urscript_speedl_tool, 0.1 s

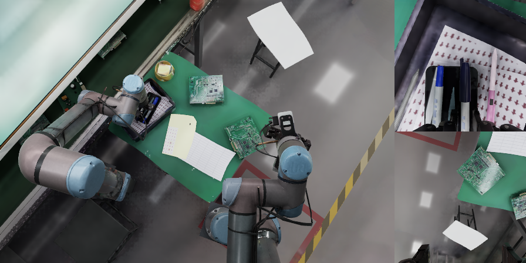R 304 1045 224, 17 87 46, -93 0 35, 88. L -249 1428 428, -4 100 2, -91 -4 42, 21. Camera 1467, 1 98 21, 100 -1 0

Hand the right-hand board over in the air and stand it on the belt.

speedl(in_tool([0.000, 0.000, 0.000, 0.00, 0.00, 0.00]), a=5) # right
rq_move(0) # right
speedl(in_tool([0.000, 0.003, -0.052, 0.01, 0.04, 0.00]), a=5) # left
rq_move(180) # left
